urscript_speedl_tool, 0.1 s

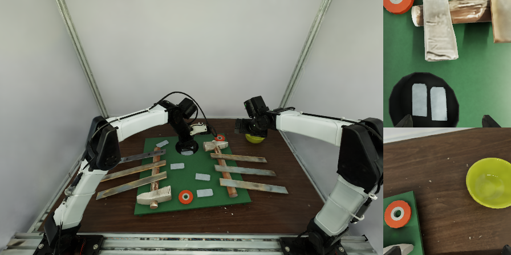R 271 507 604, 4 75 66, 99 6 -13, 88. L 11 550 556, 38 90 19, 12 16 -98, 62. Camera 665, 1 63 77, 100 -1 0

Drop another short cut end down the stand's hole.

speedl(in_tool([0.020, -0.102, 0.067, 0.01, -0.29, -0.05]), a=5) # right
rq_move(0) # right
speedl(in_tool([0.012, 0.133, -0.017, -0.07, -0.12, -0.02]), a=5) # left
rq_move(75) # left
